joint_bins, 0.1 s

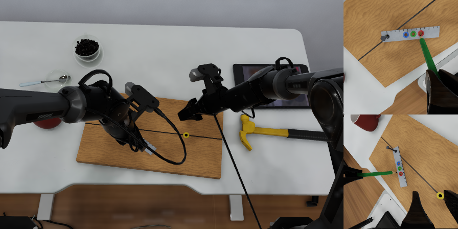R joints 16 122 -54 66 42 -72, 325 -84 134, 1 64 -76, 50 -66 -56, 44. L joints -43 112 -57 3 36 -4, 250 75 151, 4 -2 -100, -67 -74 -1, 9. Camera -10 -8 844, 42 -4 -91, -1 -100 4

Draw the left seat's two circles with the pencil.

128 128 128 128 128 128 115 135 120 132 127 130 130 0
